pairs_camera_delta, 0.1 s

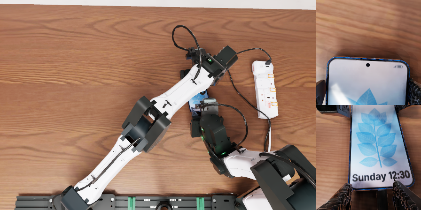R 143 25 917, -16 -55 82, 99 -12 10, 38. L 131 -100 973, -12 -8 99, 98 -17 11, 76. Camera 898, 2 -33 -94

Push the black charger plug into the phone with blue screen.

R: position x=+9 y=+16 z=+8 rotation rx=-2.5 ry=+2.0 rz=-0.2 grip=-1 | L: position x=+3 y=+1 z=+0 rotation rx=-0.4 ry=+0.3 rz=+0.5 grip=-41
